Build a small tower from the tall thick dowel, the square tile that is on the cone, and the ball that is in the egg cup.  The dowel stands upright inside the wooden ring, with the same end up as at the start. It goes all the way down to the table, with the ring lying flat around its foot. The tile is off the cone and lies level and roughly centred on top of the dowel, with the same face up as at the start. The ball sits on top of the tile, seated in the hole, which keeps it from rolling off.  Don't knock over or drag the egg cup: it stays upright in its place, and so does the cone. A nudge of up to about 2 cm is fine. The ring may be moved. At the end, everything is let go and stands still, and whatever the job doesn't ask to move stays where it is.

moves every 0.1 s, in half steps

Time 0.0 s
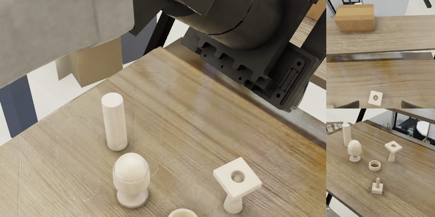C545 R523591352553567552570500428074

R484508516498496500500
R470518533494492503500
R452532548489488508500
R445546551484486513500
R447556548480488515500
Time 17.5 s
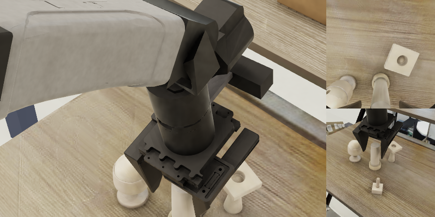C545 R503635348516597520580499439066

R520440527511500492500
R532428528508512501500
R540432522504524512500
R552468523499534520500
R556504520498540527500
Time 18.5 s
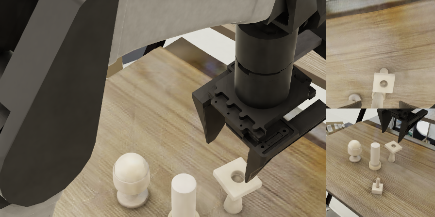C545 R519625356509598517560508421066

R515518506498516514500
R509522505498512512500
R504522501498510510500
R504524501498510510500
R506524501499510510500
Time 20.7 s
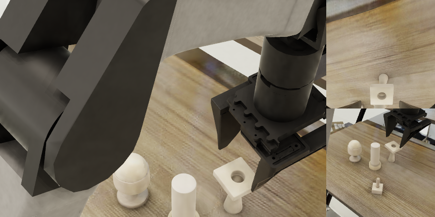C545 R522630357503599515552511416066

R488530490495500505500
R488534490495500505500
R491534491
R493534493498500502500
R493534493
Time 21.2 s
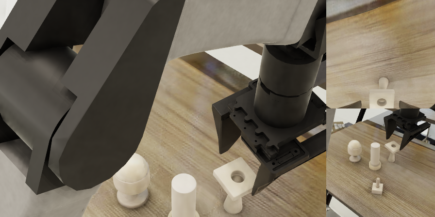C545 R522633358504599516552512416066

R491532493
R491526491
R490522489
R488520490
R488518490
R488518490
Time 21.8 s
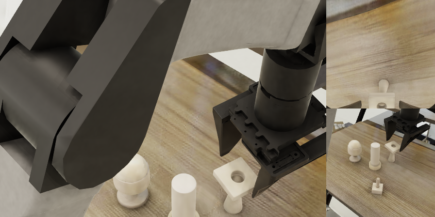C545 R522635358503599516552512416066

R488518490
R491514491
R495508495
R498504498
hold
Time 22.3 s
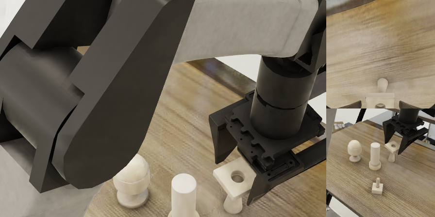C545 R521637357502599514552511415066

hold
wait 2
R500500500502500498493
R500500500502500498493
R500496498500500500487
R502492500500500498487
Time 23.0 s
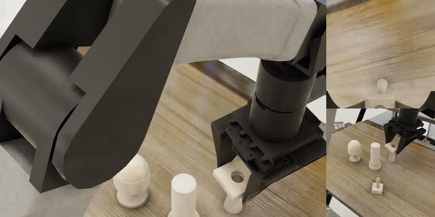C545 R521638357502599514552511415048

R502492502502500498487
R502492502502500498487
R502492502502500498493
R502492502502500498487
R502492502502500498493
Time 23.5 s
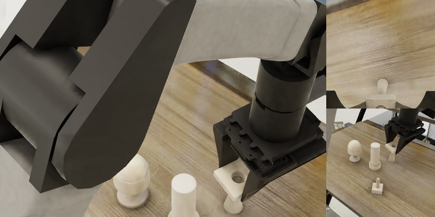C545 R521638357502599514552511415042

R502494502502500498493
R507486505503500495493
R511478508505500493490
R514462512505500493490
R516448514505498491490
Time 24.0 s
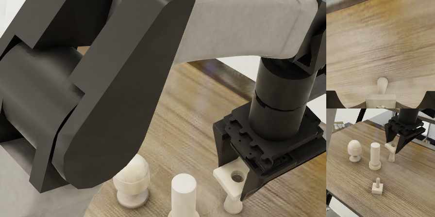C545 R521636357501599514552511415042

R499424508502490490490
R475410498496482488490
R455420484493480491490
R452440487492476489490
R456464486493478491490
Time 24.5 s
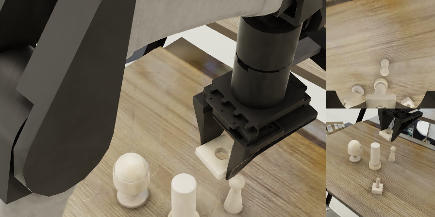C545 R514623354501599510558508419042

R459480482491482493490
R462490477490484498490
R469496480490486499490
R476504485491488497490
R478512489493490497490
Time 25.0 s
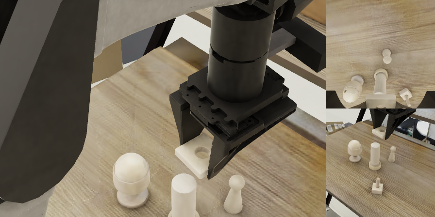C545 R508621351501600506562504422042

R478514489495490497490
R483514492497490496490
R483512494497490494490
R483512496497490494490
R487510496497492496490
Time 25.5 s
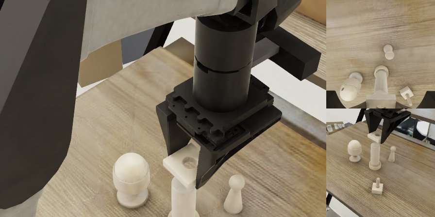C545 R505624350501600505564503423042

R491506497499494496490
R496502499499494496490
R496500499499494496490
R496500499499494496490
R496502499499494496490
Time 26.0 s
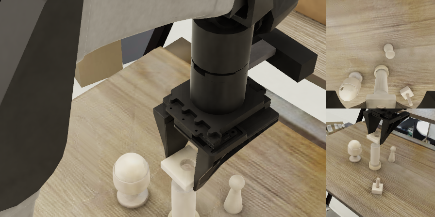C545 R504624350502600505565502424042

R496502501
hold
hold
hold
hold
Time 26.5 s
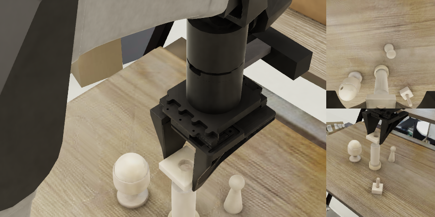C545 R504624350503600504566501425042

hold
hold
R500508498
R499514496
R497518492
R497516492
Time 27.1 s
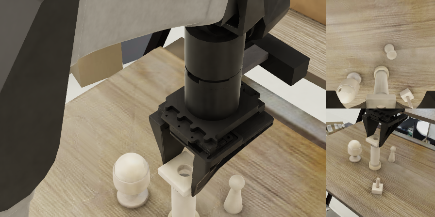C545 R504626349503600505567501425042

R499514494
R502514498
R502512500
R502510500
R502508500
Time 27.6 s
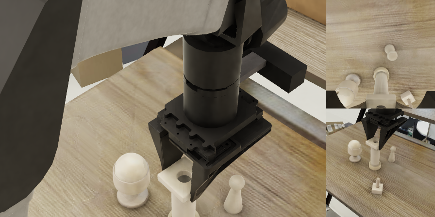C545 R503629349504600505567501426042

R502506498
R502504498
R502504498
R502504498
R502504498
R502504498
R502504498
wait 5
R498504500498500502525
R498504500498500502525
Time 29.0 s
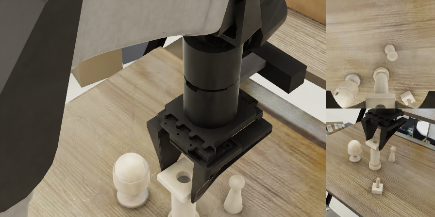C545 R503629349504600505567501426058

R498502500498500502518
hold
hold
hold
hold
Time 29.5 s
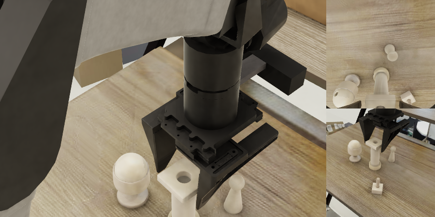C545 R503630349503600504567501426067

R505474507504500497500
R513450516507498495500
R507438523507484493500
R500436528507468493500
R484456527502456498500
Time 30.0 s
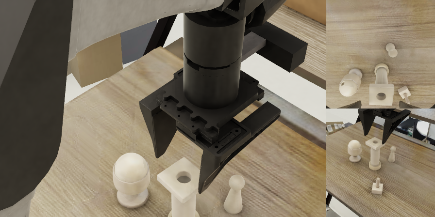C545 R503623349503600504570501429067

R472472530500448498500
R472488530500446500500
R472494528500446500500
R474494530502448500500
R475494534504446499500
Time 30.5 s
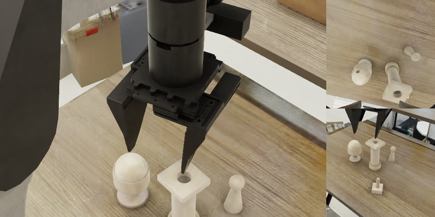C545 R495622353500600501591501458067

R475494534502446500500
R470494533502446500500
R468498531500448502500
R470500529500452502500
R479500525502462502500
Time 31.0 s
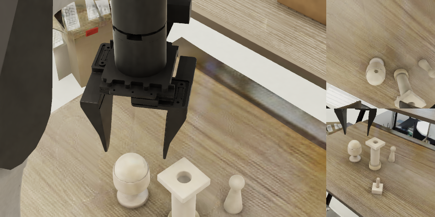C545 R489623357498600497599502489067

R487504524504474499500
R493504523508482499500
R495508521506486499500
R495514519506488499500
R492516515504490501500
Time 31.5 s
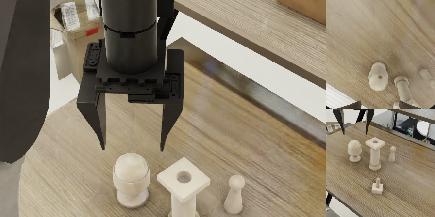C545 R488624359499600499600501499067

R492520511502492502500
R489518508500492502500
R489514506500494502500
R490508503
R492506503
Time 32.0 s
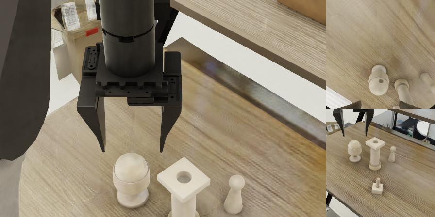C545 R488626360499600500600501502067

R492506503
R492506503
R492504503
R494502503
hold
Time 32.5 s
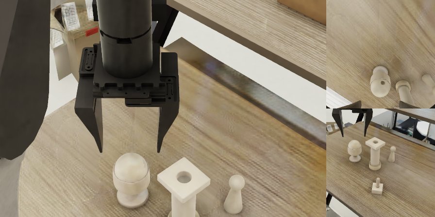C545 R487627361498600500600502503067

hold
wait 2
R499512494498500500500
R500524488496500501500
R500526484494502501500
R501516490
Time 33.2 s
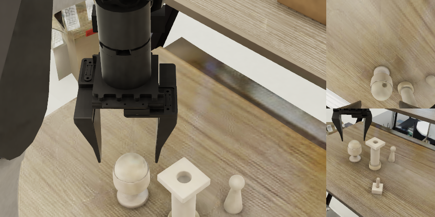C545 R486630359498600498600502503067

R504514497
R505514503
R505516503502502500500
R505518503
R505516503
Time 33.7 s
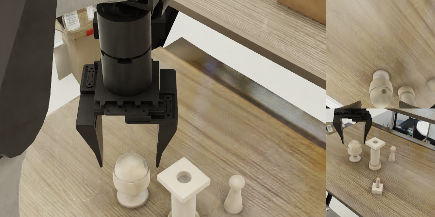C545 R487634360498600500600502503067

R505514503502502500500
R504510501
R504504497
R504500497
R504500499
R504500497
R504500497
R504500497
R504498499
hold
R502498500500500500493
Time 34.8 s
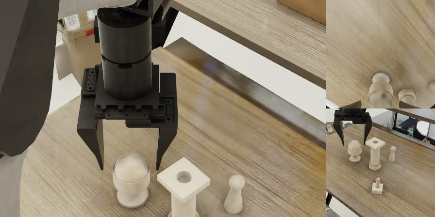C545 R487635360498600500600502503063

R502498500500500500493
R502498500500500500487
R502498500500500500487
R502498502500500498487
R502498502500500498487
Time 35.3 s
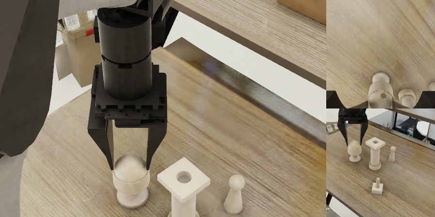C545 R487635360498600500600502503040

R502498500500500500493
R502498500500500500487
R502498502500500500493
R500498502500500500493
R503492506502500498493
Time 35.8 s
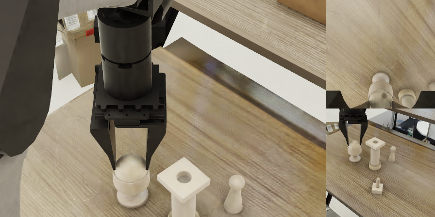C545 R487635360498600500600502503036

R506484511506500497490
R506476515506500497490
R507468517508500497490
R507452521510502497490
R509438521510504497490
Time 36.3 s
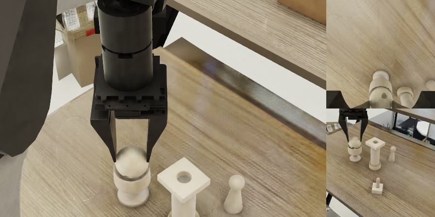C545 R487631361498600501600502503036

R513410516512516496490
R516390512512528496490
R532392487508540497490
R548402469506548497490
R552444454502542498490
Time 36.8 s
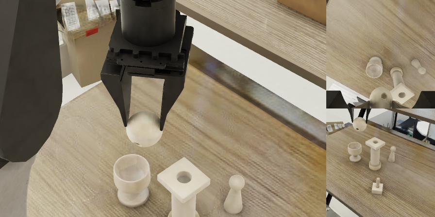C545 R493613358498600500599502485036

R544476459502534498490
R531492465500524498490
R521494467500518500490
R515496467500514500490
R512502474500510498490
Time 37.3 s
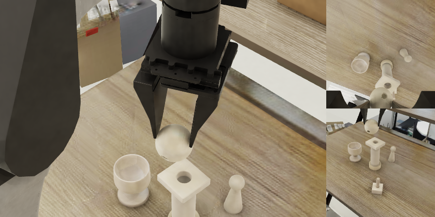C545 R500613352497600499596503471036

R509502480502506498490
R508500487503504495490
R511500490505504495490
R511500490507502495490
R511500490507502495490
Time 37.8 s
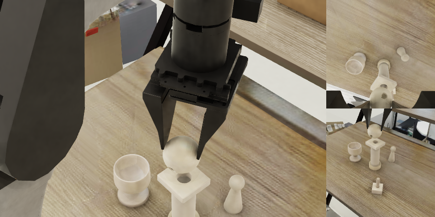C545 R503616351496600498595503469036

R509496491505500495490
R503490491505500495490
R501488494505500495490
R499488494505500495490
R499488494505500495490
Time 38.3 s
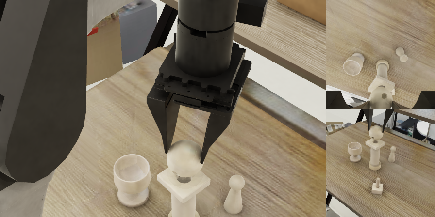C545 R503617350497600499595503469036

R499488494505500495490
R499488494505500495490
R499492496
hold
hold
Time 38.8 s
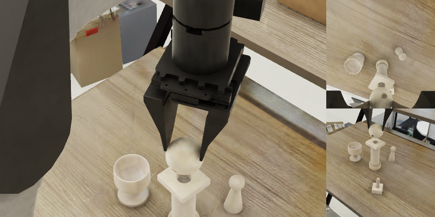C545 R503615350499600501595502469036

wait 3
R500508498
R500514498
R499514496
R499512496
R500512498
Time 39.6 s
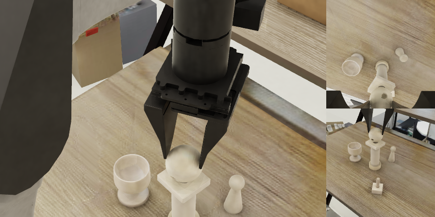C545 R503618349498600501595502469036

R500508500
R500506500
hold
hold
hold
hold
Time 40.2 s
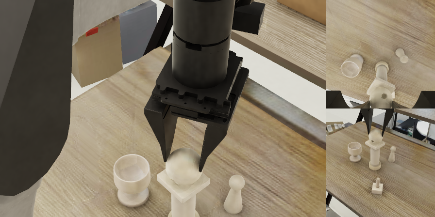C545 R503619349499600501595502469036

R500500500498500500539
R500500500498500500539
R500500500498500500529
R500500500500500500507
hold
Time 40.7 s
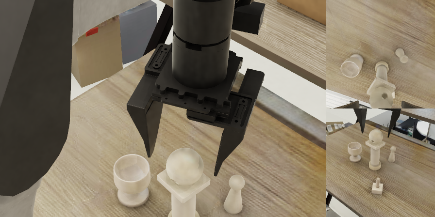C545 R503619349499600501595502469075

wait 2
R505482505502500498500
R507464509504500497500
R503442506511500492500
R498430502516500487500
R488432488516500485500
R484430484518500485500
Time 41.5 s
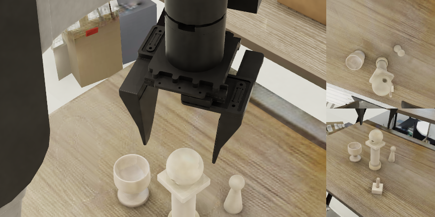C545 R502610347502600506595500469074

R491452491513500490500
R495474497507500495500
R501490506
R501494506
R501494506
R501494506
R501494506
R501494506
R501494506
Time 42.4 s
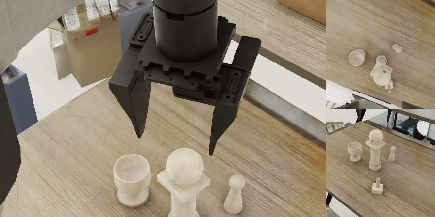C545 R501606346505599509595498469074

R501494506
R501496504
hold
hold
hold
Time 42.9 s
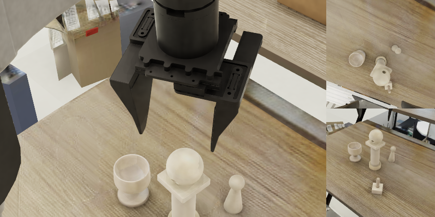C545 R501605346506599510595498469074

hold
hold
hold
hold
hold
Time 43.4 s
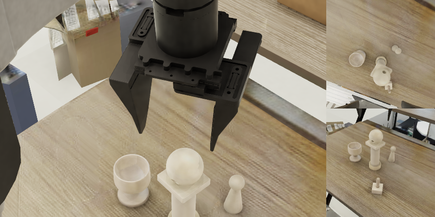C545 R501605346506599510595498469074

hold
hold
hold
hold
hold
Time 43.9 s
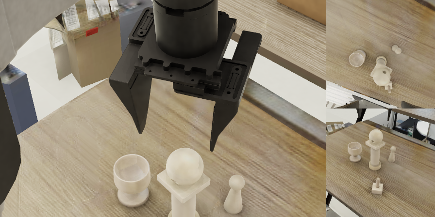C545 R501605346506599510595498469074

done
